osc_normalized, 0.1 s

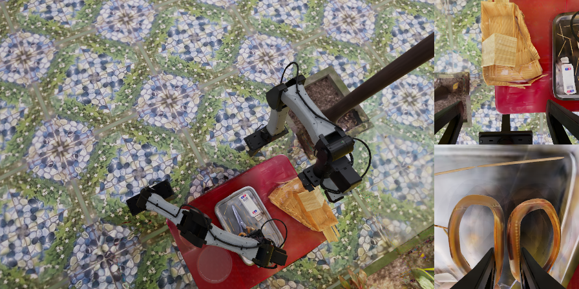R 368 2 28, -4 -3 -100, 1 -100 3, 27. L 262 301 274, 34 0 -94, -2 -100 -1, 87. Camera 141 -37 1116, -19 10 -98, 47 88 0

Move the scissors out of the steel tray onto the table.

[-0.032, -0.047, 0.037, 0.007, -0.004, -0.003, 0.59, -0.007, -0.054, -0.040, 0.000, 0.022, 0.003, -0.71]
